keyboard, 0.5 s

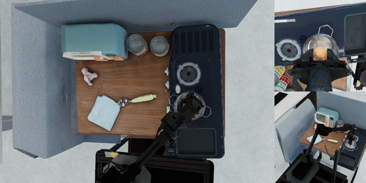R 5 785 -60, 2 100 -1, -10 -1 -100, 32. Camera 892, -22 98 -2, 98 22 0

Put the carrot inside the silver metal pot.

> d1 f19 x17
